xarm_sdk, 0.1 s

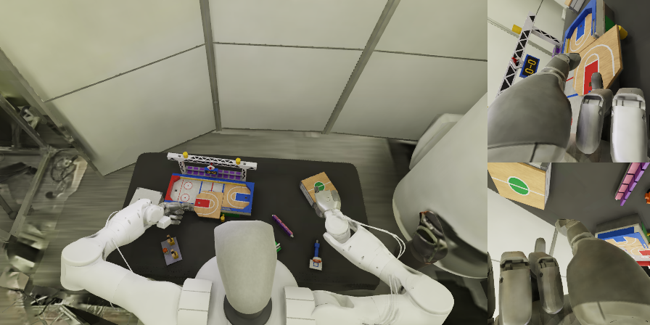R 464 -282 217, 49 -5 -87, -86 9 -49, 27, tips -50 -72 197, -45 -106 197, -28 -73 99, -8 -77 94, 10 -84 84. L 421 257 121, 13 -97 -21, 12 23 -97, 27, tips -50 74 194, -47 109 192, -28 77 99, -7 79 94, 11 85 83. Camera -85 15 1320, 54 2 -84, 7 -100 2
right.set_servo_cartesian([464.1, -282.4, 216.5, -150.4, -0.1, -96.2])
right.set_gripper_position(240)
right.move_thumb(-49.5, -72.3, 196.9)
right.move_index(-45.5, -105.8, 196.6)
right.move_middle(-28.3, -73.2, 99.3)
right.move_ring(-8.2, -77.0, 94.2)
right.move_little(10.2, -84.5, 84.1)
left.set_servo_cartesian([421.2, 257.1, 121.0, -102.4, 8.4, -174.1])
left.set_gripper_position(240)
left.move_thumb(-49.8, 74.4, 193.9)
left.move_index(-47.4, 109.3, 191.8)
left.move_middle(-28.2, 76.7, 99.1)
left.move_ring(-7.4, 79.0, 94.0)
left.move_little(11.2, 85.4, 83.4)

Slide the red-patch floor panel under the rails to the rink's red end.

right.set_servo_cartesian([464.1, -282.6, 216.6, -150.3, -0.1, -96.2])
right.set_gripper_position(256)
right.move_thumb(-49.2, -73.1, 196.6)
right.move_index(-45.2, -104.9, 196.3)
right.move_ring(-8.3, -77.1, 94.1)
left.set_servo_cartesian([429.7, 242.8, 130.2, -113.2, 19.0, -185.7])
left.set_gripper_position(256)
left.move_thumb(-49.7, 74.7, 193.8)
left.move_index(-47.2, 109.0, 191.7)
left.move_ring(-7.5, 79.2, 93.9)
